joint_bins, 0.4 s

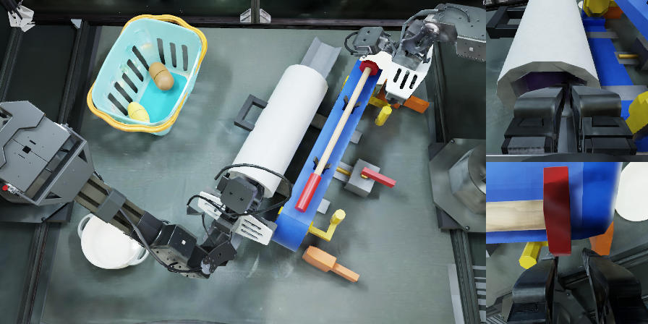R joints -40 -15 41 -1 62 -14, 169 -287 101, 0 0 -100, 89 -45 0, 26. L joints -27 35 12 75 72 -135, -24 -8 72, 79 -46 -41, -49 -87 4, 0. Camera -280 9 855, 36 2 -93, 2 -100 -1

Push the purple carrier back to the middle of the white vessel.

128 128 128 128 128 128 94 129 128 128 129 128 128 0
